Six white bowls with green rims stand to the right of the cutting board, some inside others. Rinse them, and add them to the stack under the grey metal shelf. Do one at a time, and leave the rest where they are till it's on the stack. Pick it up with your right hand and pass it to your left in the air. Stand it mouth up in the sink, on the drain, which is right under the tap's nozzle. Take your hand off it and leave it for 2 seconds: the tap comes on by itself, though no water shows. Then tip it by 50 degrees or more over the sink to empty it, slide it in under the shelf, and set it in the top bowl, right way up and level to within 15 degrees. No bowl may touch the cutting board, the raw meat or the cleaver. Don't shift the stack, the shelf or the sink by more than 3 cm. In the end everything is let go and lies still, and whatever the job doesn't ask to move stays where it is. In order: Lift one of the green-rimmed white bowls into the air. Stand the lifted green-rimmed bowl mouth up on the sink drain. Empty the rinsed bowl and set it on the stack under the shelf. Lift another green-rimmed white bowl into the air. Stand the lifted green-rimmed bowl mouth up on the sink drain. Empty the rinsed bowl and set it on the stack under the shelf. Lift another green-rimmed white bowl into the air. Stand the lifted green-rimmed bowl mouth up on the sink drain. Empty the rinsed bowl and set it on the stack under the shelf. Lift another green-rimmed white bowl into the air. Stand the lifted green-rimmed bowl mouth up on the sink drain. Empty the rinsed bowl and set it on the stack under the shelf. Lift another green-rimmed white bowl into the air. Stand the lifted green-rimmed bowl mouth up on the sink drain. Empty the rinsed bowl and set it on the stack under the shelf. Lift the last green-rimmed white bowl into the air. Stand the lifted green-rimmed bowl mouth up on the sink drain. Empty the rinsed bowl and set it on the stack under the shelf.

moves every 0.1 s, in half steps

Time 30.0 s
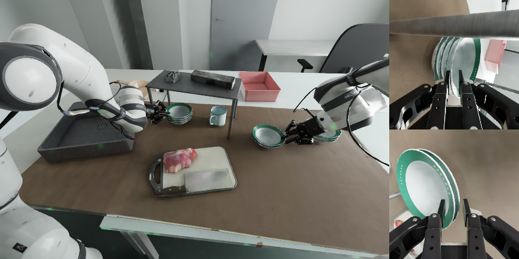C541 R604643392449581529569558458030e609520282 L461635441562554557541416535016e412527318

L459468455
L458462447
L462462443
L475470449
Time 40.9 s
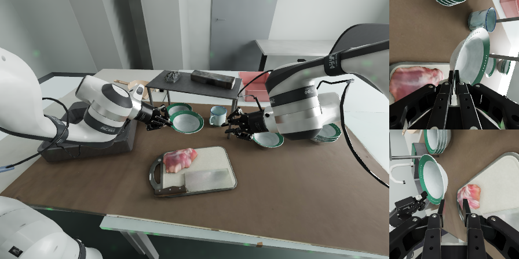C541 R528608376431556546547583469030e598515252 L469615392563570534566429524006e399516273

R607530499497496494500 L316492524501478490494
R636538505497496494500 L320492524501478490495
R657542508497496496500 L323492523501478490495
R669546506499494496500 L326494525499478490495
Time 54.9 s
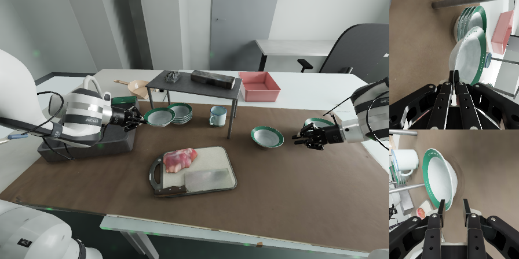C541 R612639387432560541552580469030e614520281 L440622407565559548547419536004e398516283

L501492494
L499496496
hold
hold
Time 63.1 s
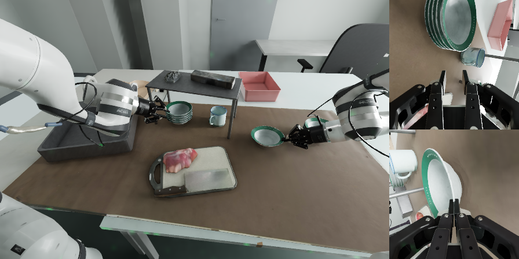C541 R603642393432561541552579469004e612522285 L466618415566561544552420532030e404517293

R454394472 L562460352496532501500
R419388453 L560462352496532501500
R381410428 L556464357496530503500
R360436413 L553466361498528502500
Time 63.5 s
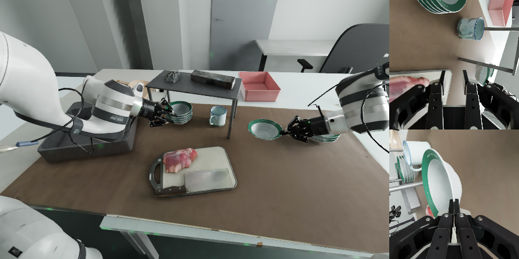C541 R592628387431560540552580469004e608517272 L477613398571562533556421526030e401516282

R352456410500504498496 L545470374498526502500
R348464415502508500496 L537476388498524502500
R347462433502508502496 L521482408498518502500
R345460447504508501496 L513488423498514502500
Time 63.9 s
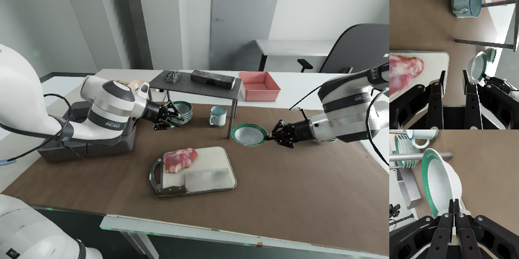C541 R569624375432562539553579469004e603515256 L484609386574562526559422520030e399516274

R343458474505508503496 L502494443498510502500
R339458493503508504496 L496498456498508502500
R338460513503508504496 L491500465498506502500
R337462531501508504496 L492502469498506502500
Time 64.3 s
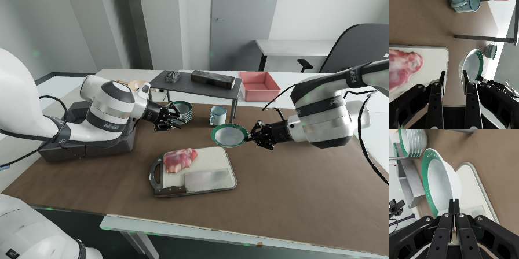C541 R546619371434562541554578468004e600515250 L485608383574563525560422519030e398517272

R349462544503506506496 L490502469
R358470553501506506496 L490500471
R386484553499506506496 L490498475
R410494549497506507496 L492496483
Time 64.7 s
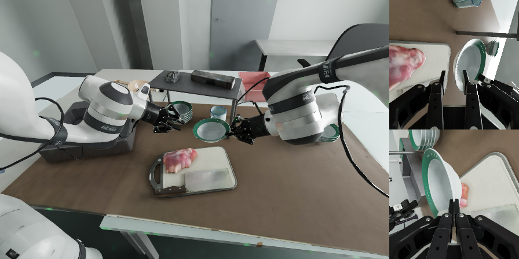C541 R528614373434562542554578470004e597515253 L485609380574563522560422518030e397517270

R439500541497506507496 L493498491
R460502534499506506496 L495500497
R473500526499506506496 L496502503
R477498521499506506496 L499502506
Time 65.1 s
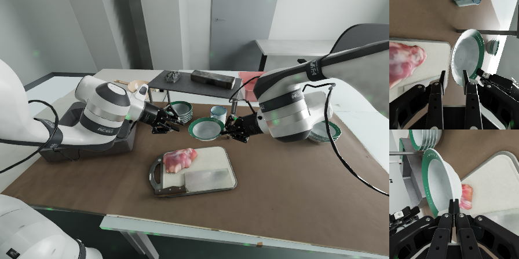C541 R525614376434562542554578468004e596515257 L484608379574563522561422518030e396517268

R478498519499504506496 L501502506
R478498519499504506496 L503502506
R480500517 L505500505
R486502514 L505500505
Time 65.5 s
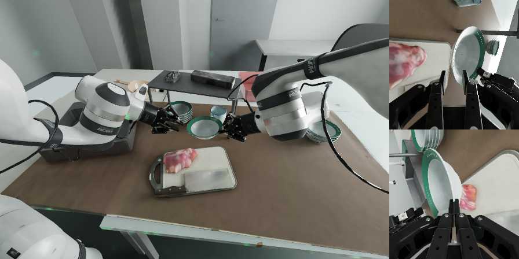C541 R522614377433561543551579467004e596515258 L484608379574563522561423518030e396517268

R493504509 L505500505
R501502504 L503500506
R504500501 L503500506
R506496499 L503500506
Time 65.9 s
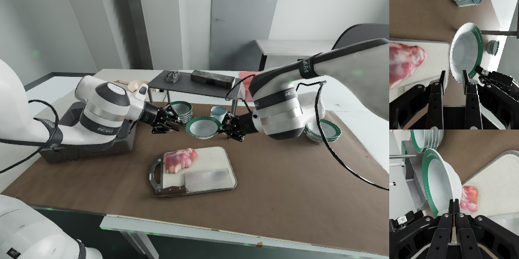C541 R521615379433561543551579466004e595515261 L484608379574563523561422518030e396517268

R504496497 L503502506
R501496496 L503504504
R501496494 L503504504
R501496494 L500504502
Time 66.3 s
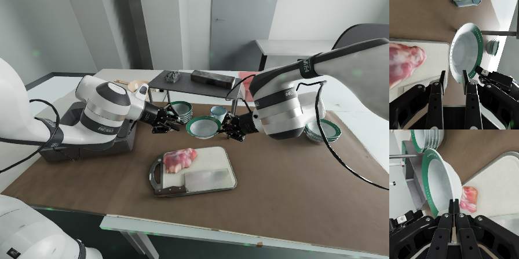C541 R522614379433561543551579467004e595515261 L484608379574563522561423518030e397517268

R501496496
R501496496
R501496496
R501496496
R501496496
R501496496 L503508504497500496500
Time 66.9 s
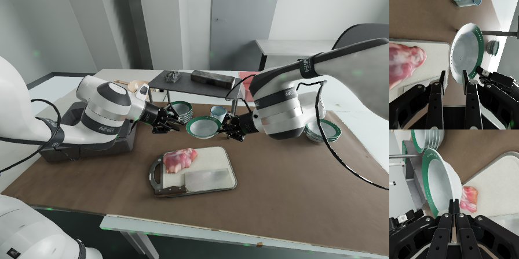C541 R522614379433561543551580467004e595515261 L484609380574563522561423519030e397517269

R501496496 L505516507495500493500
R501498496 L516532514490500489500
R501500496 L525542521490500485500
R501502494 L536542523492500487500
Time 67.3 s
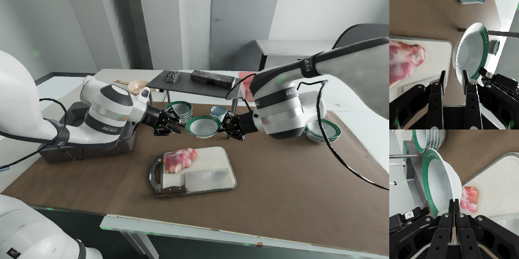C541 R522614379433560543551580467004e595515260 L486613380576562519559422522030e399517273

R501504496 L542538524497500490500
R501502496 L539528521499500492500
L538518513501500494500
L529508506503500495500
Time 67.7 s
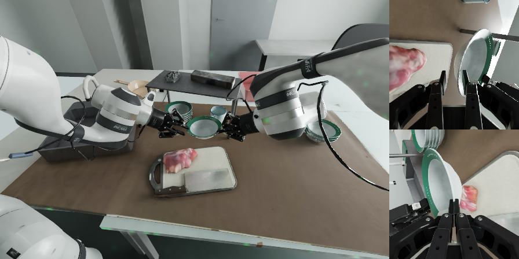C541 R522614378433561543551580467004e595515260 L489618383577562517557422524030e402516281

L522500501503498495500
L516496500505498495500
L512496498505498495500
L510496499506498497470
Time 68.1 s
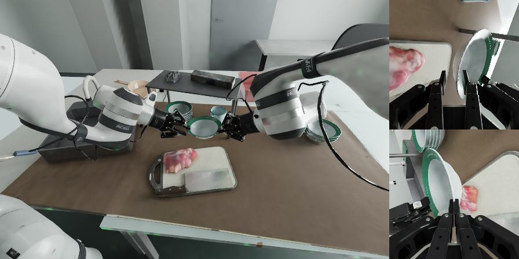C541 R522614378433560543551580467004e596515260 L491618383578561517557421524029e403516282

L510496499504498497470
L508498499504498497472
L504498499502498500487
L500500498502498500493
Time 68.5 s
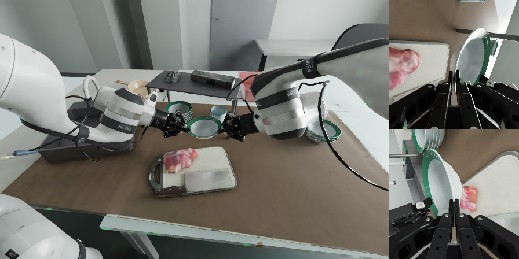C541 R522614378433561543551580467004e596515260 L492617383578560519556420523007e403516282

L498502498500498500493
R498500500500500500526 L498502498500500500493
R496500501500500500526
R496500501500500500526
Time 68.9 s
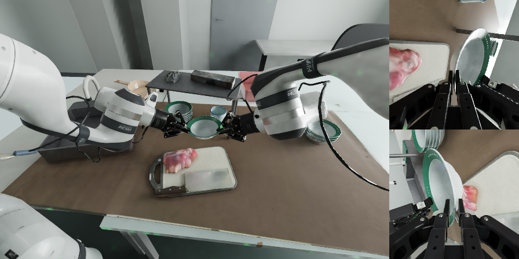C541 R522614378433560543551580467022e596515259 L492618383578560519556420523007e403516282

R498500500500502500514
R509494495 L479498505500498500493
R518486487 L461498512500494500493
R530478482 L424498521500490500493
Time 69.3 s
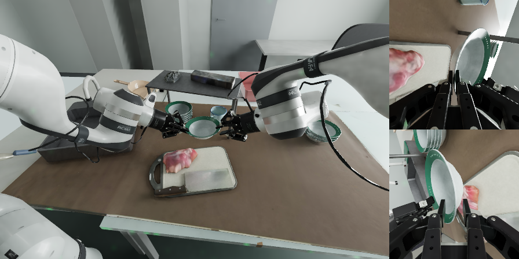C541 R522612378433560544550580467029e596515258 L489619384577560520555420525007e402516282

R539474474 L393496527502486502493
R553484478 L357490532502482502493
R564496483497500494500 L331486534503478504493
R592508491495502493500 L318482530503478504493
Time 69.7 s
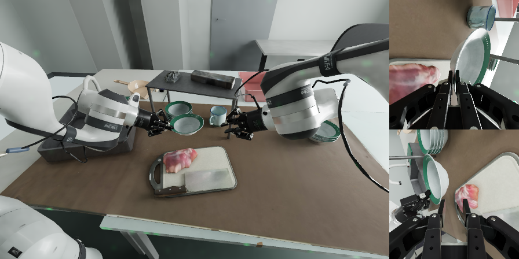C541 R528609376433559545549581467029e598515252 L470621393573561530554421530007e399516280

R615516498493506491500 L316480526502480502493
R646520503493508491500 L320482524502480502493
R666520503493510491500 L322484523502480502493
R678520503490510489500 L324486525502480502493
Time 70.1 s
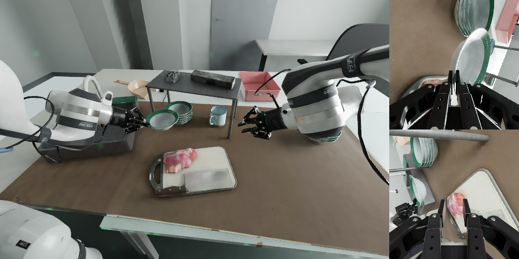C541 R547610378437563546550578463029e600515248 L442620400567562541550422537007e396516276

R682520500490510489500 L326486527502480502493
R682518498490512489500 L326486529500480502493
R680520499490512489500 L329486530500482502493
R680520499488512490500 L327486537500482502493
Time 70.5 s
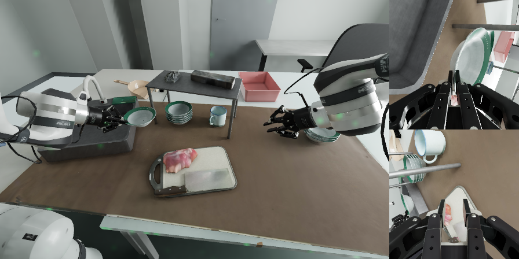C541 R574612380443567548551575457029e602515246 L415620405560562551546422542007e394516276

R678522501488510490500 L326488543500480502493
R678520503488510490500 L325498549499480504493
R679520509488512490500 L327508551499482504493
R680520515488512490500 L336522554496484503493
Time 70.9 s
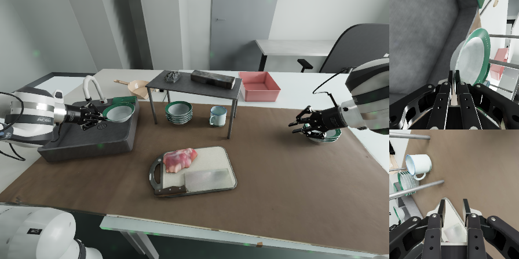C541 R600613379449570549550571451029e603515246 L389619411551562560540421547007e393517281

R681526521488512490500 L342534555496484503493
R683532524486510490500 L353552557496486501493
R688538526484510488500 L365562560496486501493
R690540528484508488500 L379572560498486498493
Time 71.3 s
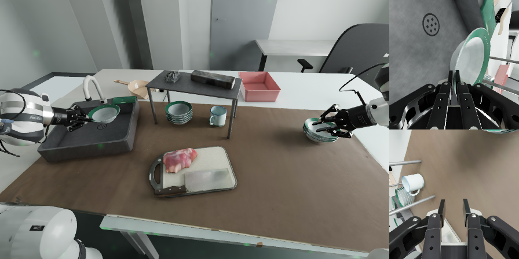C541 R625614380455574551549568445029e606515252 L367626418544563564537423551007e391518294

R692542529484508488500 L387578560498488498493
R692542529484508488500 L411582553494492499493
R694542527486508488500 L430584546492496501493
R688552528486506488500 L455566537494498501493
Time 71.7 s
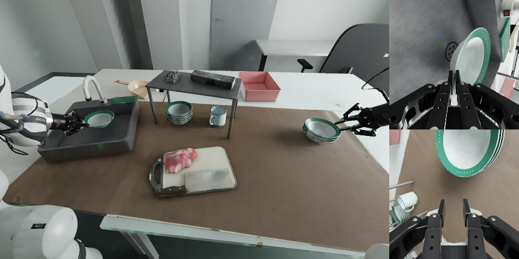C541 R651616383461577551546564438029e612516263 L354639424539567564536426556007e389523310

R680560527486506488500 L473548526
R638582531486502490500 L486528518
R600600534488498490500 L492516511
R557598530491496491500 L495508505
